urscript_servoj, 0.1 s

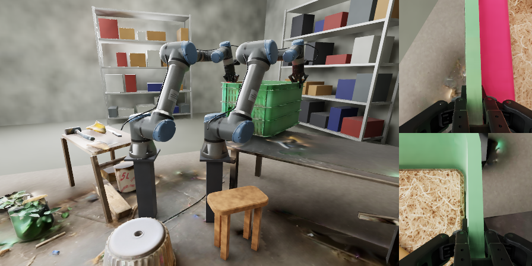R joints -133 -119 -59 -70 90 -1, 487 -832 759, 27 -25 -93, -67 -74 0, 19. L joints -124 -118 -60 -70 87 7, 565 -364 761, 28 -26 -93, -68 -74 0, 18. Camera -1091 -140 861, 96 2 -28, 2 -100 0
servoj([-2.3156, -2.0735, -1.0362, -1.2214, 1.5792, -0.0217]) # right
rq_move(201) # right
servoj([-2.1679, -2.0677, -1.0453, -1.2170, 1.5176, 0.1189]) # left
rq_move(201) # left

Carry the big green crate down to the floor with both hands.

servoj([-2.2912, -2.0665, -1.0455, -1.2178, 1.5706, -0.0012]) # right
rq_move(255) # right
servoj([-2.1466, -2.0591, -1.0605, -1.2119, 1.5134, 0.1309]) # left
rq_move(254) # left
